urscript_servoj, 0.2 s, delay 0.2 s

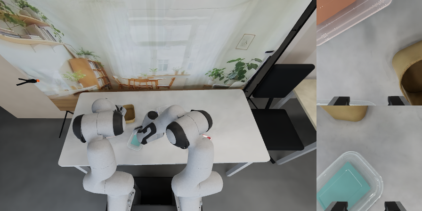R joints 6 22 28 -142 4 174 46, 410 86 91, 7 26 -96, 45 -87 -20, 37. L joints -4 20 13 -134 -35 141 9, 476 271 85, -8 -30 -95, 96 -28 1, 37. Camera -148 -40 1255, 57 2 -82, 2 -100 -1
servoj([0.1100, 0.3891, 0.4870, -2.4755, 0.0721, 3.0297, 0.8085]) # right
rq_move(135) # right
servoj([-0.0778, 0.3519, 0.2201, -2.3402, -0.6059, 2.4655, 0.1561]) # left
rq_move(133) # left

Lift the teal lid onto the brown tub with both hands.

servoj([0.0598, 0.3335, 0.5345, -2.5740, -0.0771, 3.0668, 0.5726]) # right
rq_move(113) # right
servoj([-0.1350, 0.2396, 0.2248, -2.4991, -0.5634, 2.5517, 0.1278]) # left
rq_move(111) # left
